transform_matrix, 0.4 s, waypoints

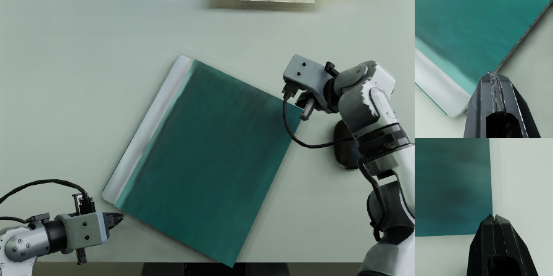R 357 -167 51, 14 32 -94, 87 -49 -4, 0. L 134 174 56, 24 -68 -70, -97 -22 -11, 0. Camera 144 10 702, 21 0 -98, 1 -100 0
right matrix: 0.467 0.873 0.142 0.357 0.812 -0.486 0.324 -0.167 0.352 -0.036 -0.935 0.051; gripper: 0.000
left matrix: 0.081 -0.969 0.235 0.134 -0.700 -0.223 -0.679 0.174 0.710 -0.110 -0.696 0.056; gripper: 0.000

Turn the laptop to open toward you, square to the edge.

right matrix: 0.478 0.865 0.154 0.366 0.807 -0.502 0.313 -0.171 0.348 -0.025 -0.937 0.051
left matrix: 0.087 -0.968 0.234 0.129 -0.719 -0.223 -0.658 0.182 0.689 -0.111 -0.716 0.047
